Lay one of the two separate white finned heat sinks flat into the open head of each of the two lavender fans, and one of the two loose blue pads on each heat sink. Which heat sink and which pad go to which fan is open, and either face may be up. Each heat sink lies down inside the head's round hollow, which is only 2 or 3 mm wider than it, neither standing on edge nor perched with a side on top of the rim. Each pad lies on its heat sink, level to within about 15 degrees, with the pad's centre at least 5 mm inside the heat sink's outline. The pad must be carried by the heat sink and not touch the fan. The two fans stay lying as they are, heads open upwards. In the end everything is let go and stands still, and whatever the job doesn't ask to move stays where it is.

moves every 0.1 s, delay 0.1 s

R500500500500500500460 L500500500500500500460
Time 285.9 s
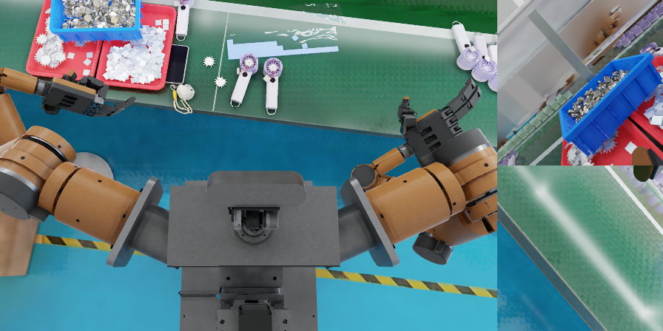C576 R640803379500562579400503498150e645797286 L371806397498537593600502501151e332788321

R500500500500500500460 L500500500500500500460
R500500500500500500480 L500500500500500500484
R500500500500500500481 L500500500500500500484
hold
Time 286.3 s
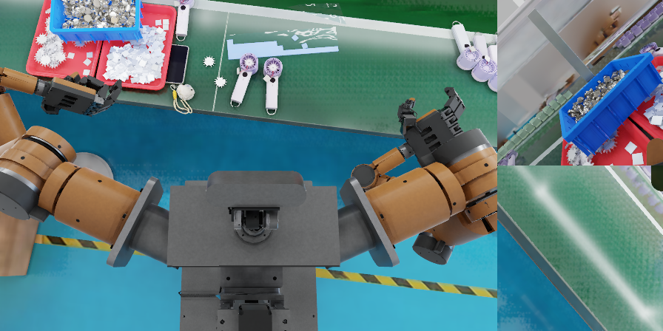C576 R640803379500562579400503498091e645797286 L371806397498537593600502501095e332788321

hold
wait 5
L501500501e500500500
L504500504500499499500e501500501
L508500507500498498500e503501502
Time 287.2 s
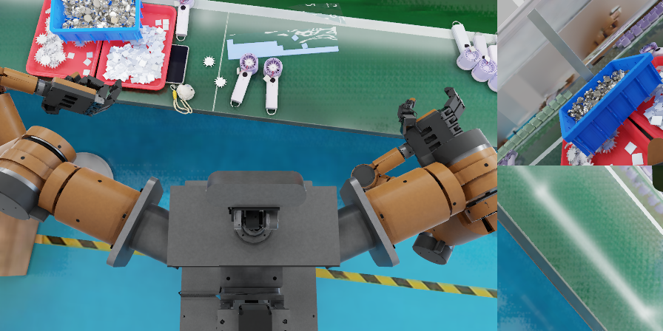C576 R640803379500562579400503498092e645797286 L372806398498537593600502502095e332788322

L513500510500498497500e504501503
L517499513499497496500e504501504
L521499515499496495500e505501505
L525498517499495494500e506502505
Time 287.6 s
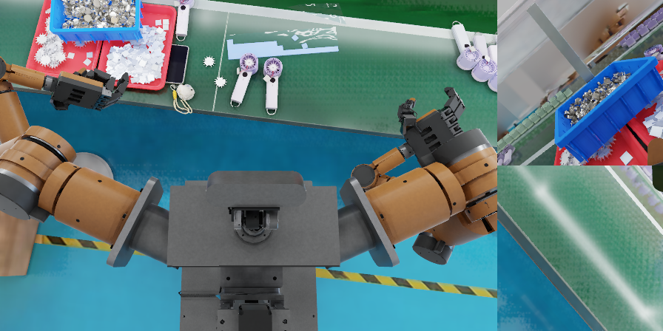C576 R640803379500562579400503498092e645797286 L379806404495538592600496507095e334789324

L528498519498495493500e507501506
L531498520498495493500e508501507
L534497519497494492500e509501507
L538496519497493491500e509501507
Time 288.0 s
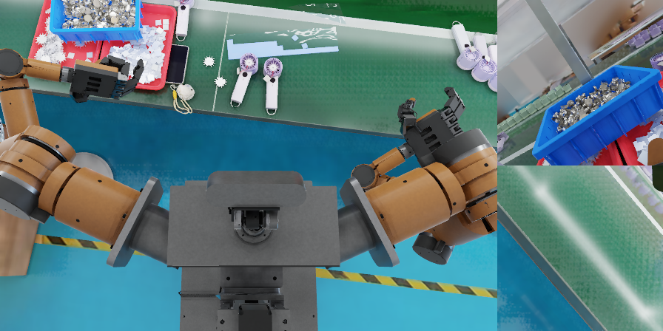C576 R640803379500562579400503498092e645797286 L392805412491542590597485517095e337789326

L540495519496493491500e509501508
L542495517495493490500e510500510
L543495516494493489500e510499510
L544495513493493490500e510498511
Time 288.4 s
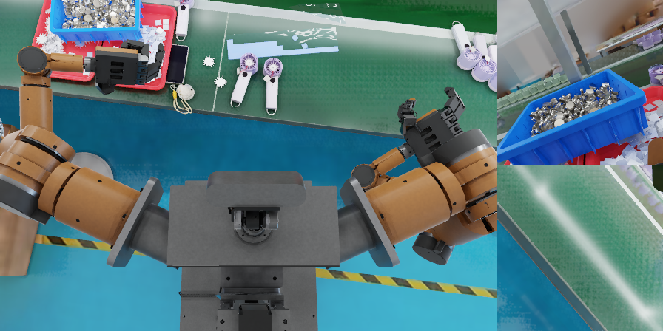C576 R640803379500562579400503498092e645797286 L410803421488551585591471530095e341789330

L546495511492493490500e510498511
L546494509491493489500e510497511
L545495507490492490500e509497511
L545496504490493490500e509496511
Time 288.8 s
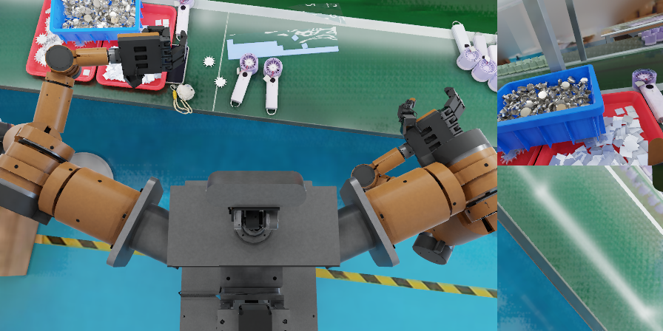C576 R640803379500562579400503498092e645797286 L428801425487563576582463544095e345788334

L544497500489493490500e509496510
L542499497488492491500e508495510
L540499495489493492500e507494511
L537500493488493492500e507493511
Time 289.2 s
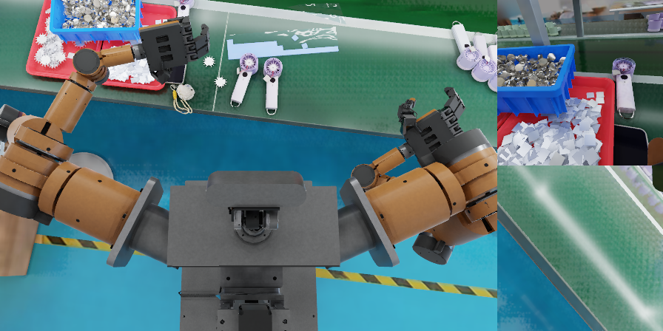C576 R640803379500562579400503498092e645797286 L449800425489579560568462563096e349786339

L534502491488493493500e507493511
L532504489489493494500e506493511
L529505489489493494500e506492511
L525506487489493495500e505492511
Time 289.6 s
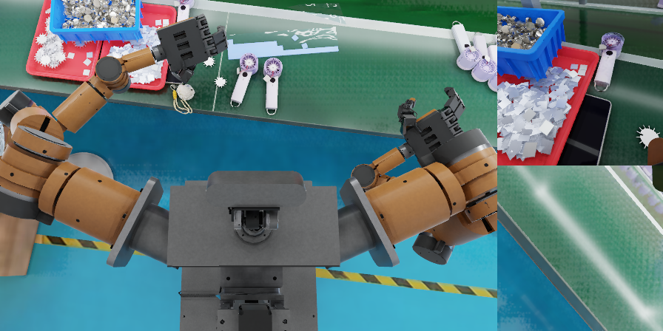C576 R640803379500562579400503498092e645797286 L462802422492590543555468577096e352783344

L521507486489493496500e505491511
L517508487491493497500e504491510
L514509487492493497500e504491510
L511509487492493498500e503491510
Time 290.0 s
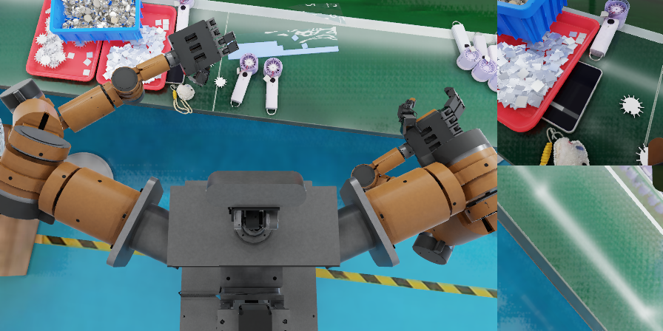C576 R640803379500562579400503498092e645797286 L470806416494596527543478587095e353779349

L507510489493493499500e502489511
L505510488493494498500e502491509
L502509491494494499500e502491508
L500508492496494500500e502492508
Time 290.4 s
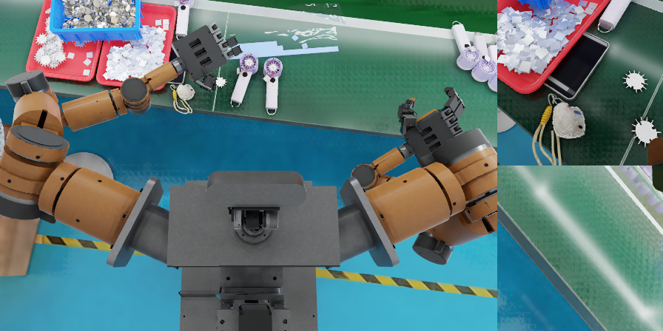C576 R640803379500562579400503498092e645797286 L472811412494599516533487594095e354775352

L499507492496495500500e502493507
L498507494497495500500e501493506
L498506495498495499500e501494505
L497505496498497500500e501495504
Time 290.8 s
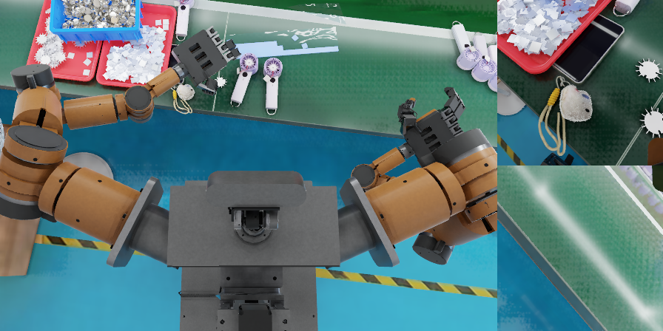C576 R640803379500562579400503498092e645797286 L472814409494599510525492597095e355772355

L497504498499498501500e500496504
L498502499499498500500e501497503
L499501499e500498502
Le500499501
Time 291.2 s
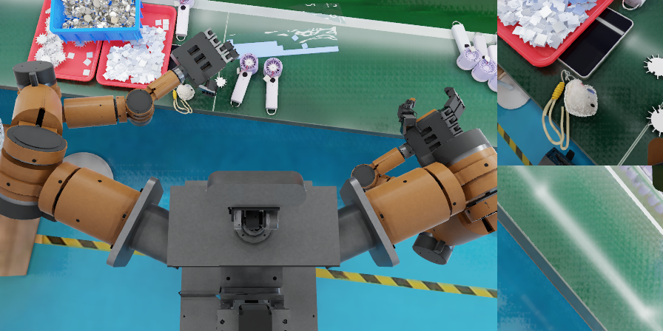C576 R640803379500562579400503498092e645797286 L471815408493599508522493597095e355771356

hold
hold
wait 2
L499500500500500500467
L499500500500500500467
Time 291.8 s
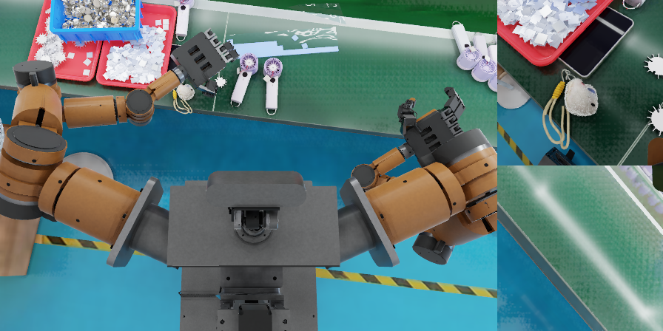C576 R640803379500562579400503498092e645797286 L470815408493599508522493597063e355771356

hold
hold
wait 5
L501504502501498500500e504506496
L503515505502494499500e512519488
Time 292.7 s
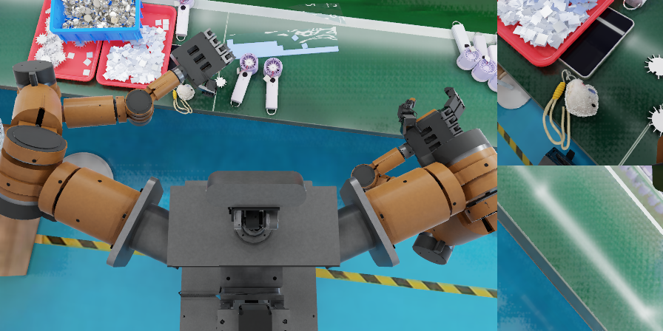C576 R640803379500562579400503498092e645797286 L470815408493599509522493597063e356772355

L504526506502490499500e519530478
L502533503502489500500e523534471
L500533499501490500500e520529470
L498523498501493500500e513518479
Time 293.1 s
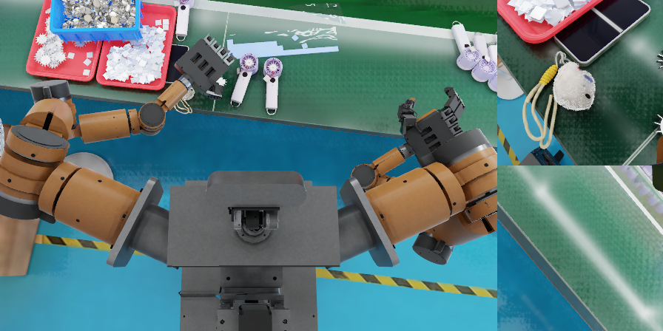C576 R640803379500562579400503498092e645797286 L471828410492599511505489599063e363783346

L499509498e505507492
hold
hold
hold
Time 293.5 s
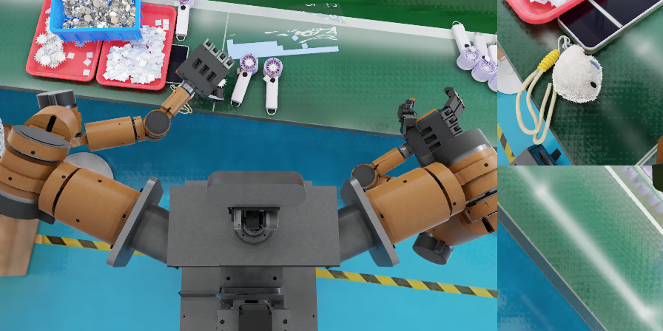C576 R640803379500562579400503498092e645797286 L471830410492599512503488599063e366787342

hold
L500501500
L500503500
L500503500
L500502500
L500502500
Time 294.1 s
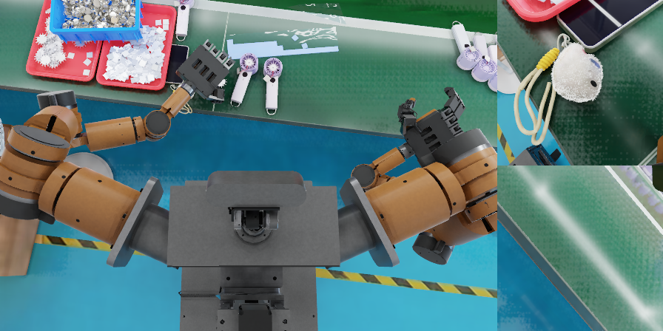C576 R640803379500562579400503498092e645797286 L471831410492599512503488599063e366787342

L500503500
L500503500
L500502500
L500502500
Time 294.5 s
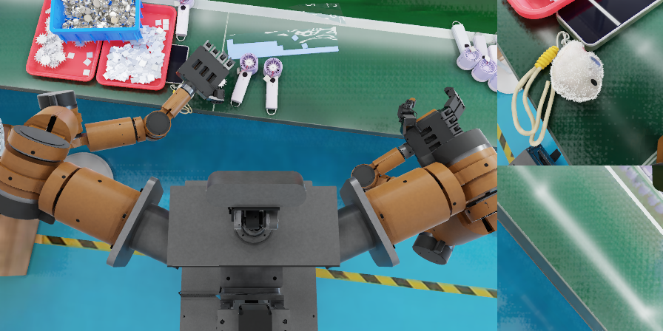C576 R640803379500562579400503498092e645797286 L471832410492599512503488599063e366787342

L500503500
L501502500
L501502500
L501502500
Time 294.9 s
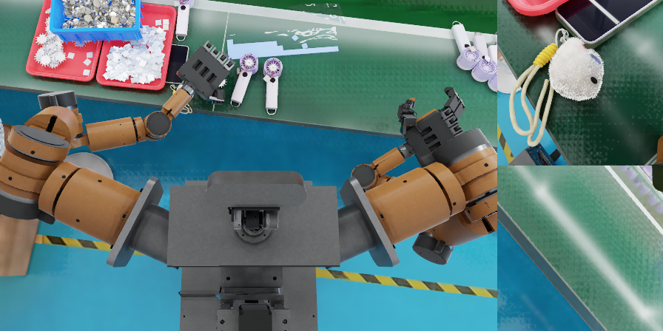C576 R640803379500562579400503498092e645797286 L471833410492599512503488599063e366787342

hold
hold
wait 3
L499501500
hold
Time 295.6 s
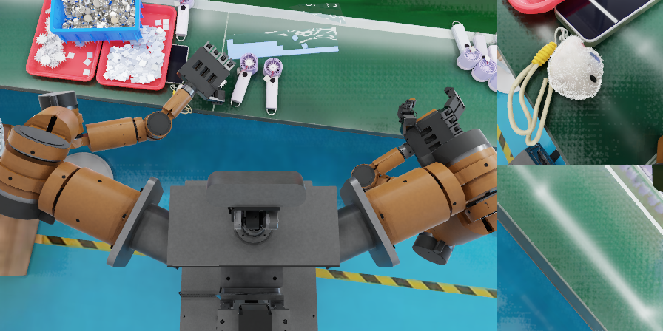C576 R640803379500562579400503498092e645797286 L471833410492599512503488599063e366787342

hold
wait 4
L501501500
hold
hold
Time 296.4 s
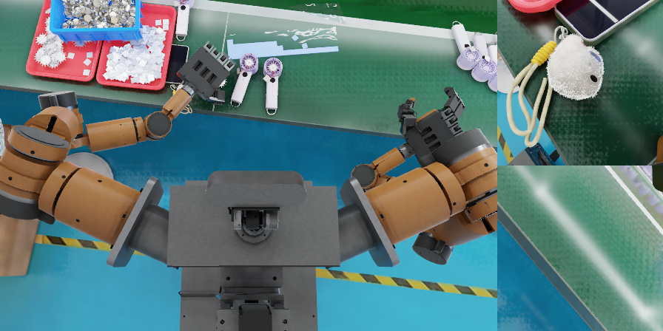C576 R640803379500562579400503498092e645797286 L471834410492599512503488599063e366787342

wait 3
L500501500
L499502500
hold
hold
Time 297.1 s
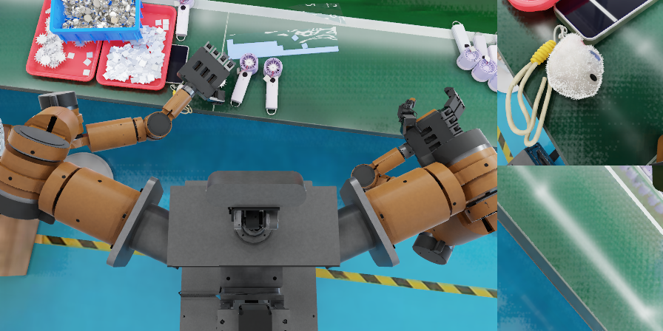C576 R640803379500562579400503498092e645797286 L471834410492599512503488599063e366787342

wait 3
L499500500497500501500
L500500500495500501500
L501501500497500499492
L501501500499500499492
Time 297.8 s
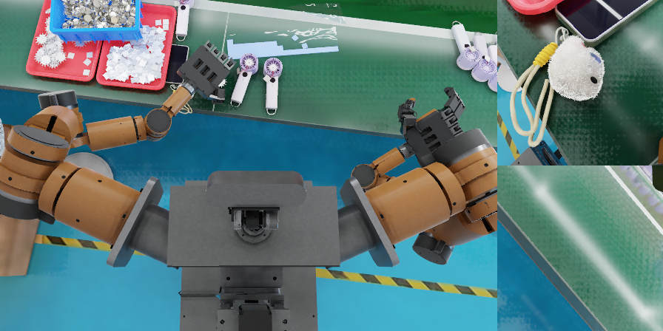C576 R640803379500562579400503498092e645797286 L471834410492599507503493600055e367787342

L499502500500500500490
L500502500500500500491
hold
hold
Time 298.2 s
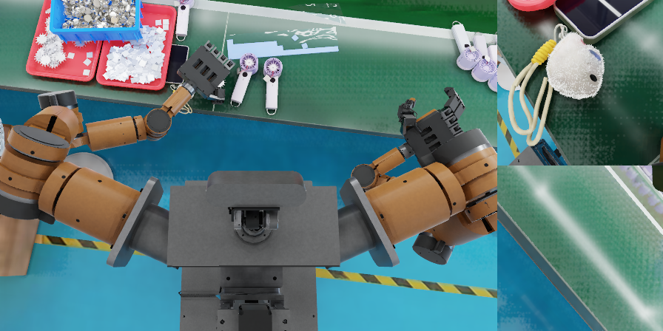C576 R640803379500562579400503498092e645797286 L471835410492599507503493600045e366787342

L499500498
L499500496
L500500492
L500500488
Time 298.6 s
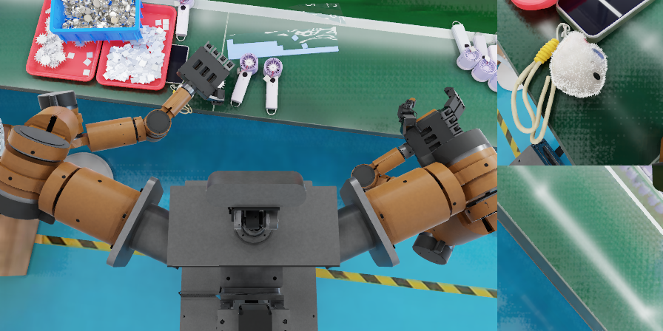C576 R640803379500562579400503498092e645797286 L471835409492599507503493600045e366787342

L499500487
L499500486
L500501487
L500501487
